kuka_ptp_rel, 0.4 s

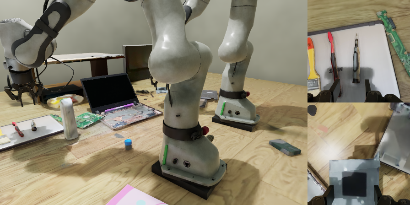R joints -5 -1 12 -152 -1 148 56, 420 -214 112, -2 -3 -100, -75 -67 4, 63. L joints 1 27 20 -108 -33 143 61, 662 469 157, 29 -10 -95, -31 -95 0, 42. Camera -290 772 437, 58 -74 -32, -79 -62 0

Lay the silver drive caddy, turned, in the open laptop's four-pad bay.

R: PTP_REL {A1 3.96, A2 4.96, A3 2.51, A4 6.86, A5 -4.16, A6 -3.40, A7 -1.90}
R: GRIP(22.3)
L: GRIP(41.5)
